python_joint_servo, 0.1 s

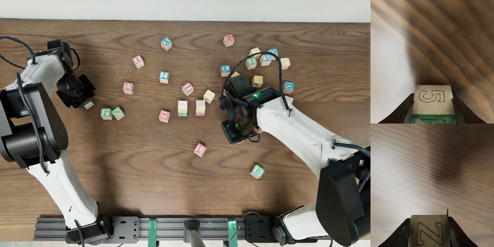R joints 23 98 61 -52 0 1, 274 -137 69, 1 0 -100, 38 -92 1, 30. L joints 15 128 92 -54 0 -25, 405 360 18, 0 1 -100, 65 -76 -1, 30. Camera 62 34 787, 32 -2 -95, 0 -100 2
right.servo_j([0.402, 1.715, 1.072, -0.908, 0.005, 0.011])
right.gripper.move(0.030)
left.servo_j([0.262, 2.232, 1.604, -0.940, 0.002, -0.438])
left.gripper.move(0.030)

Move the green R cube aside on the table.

right.servo_j([0.465, 1.607, 0.966, -0.789, 0.013, 0.180])
right.gripper.move(0.014)
left.servo_j([0.266, 2.151, 1.590, -0.983, 0.002, -0.419])
left.gripper.move(0.014)
